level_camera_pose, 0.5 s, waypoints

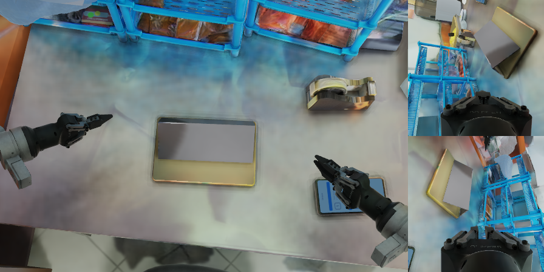R 244 945 228, -62 37 69, -3 -89 45, 14. L -216 979 340, 82 38 43, -27 92 -29, 0. Camera 1119, 0 96 29, 100 0 0
R561736307438537569497411545014 L446745335582538543473592471000

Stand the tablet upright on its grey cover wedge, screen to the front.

R552749313431539561477408532009 L451755330582542539463591481000
